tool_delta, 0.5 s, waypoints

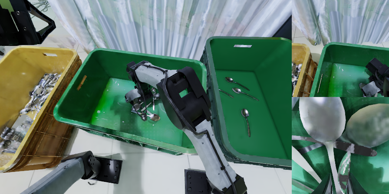R -41 606 311, 1 100 -1, -44 2 90, 20. L -257 131 252, 7 54 84, 100 0 -9, 98. Camera 653, -5 88 47, 100 6 0

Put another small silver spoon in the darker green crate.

R504504488500500499498 L500500500500500500501
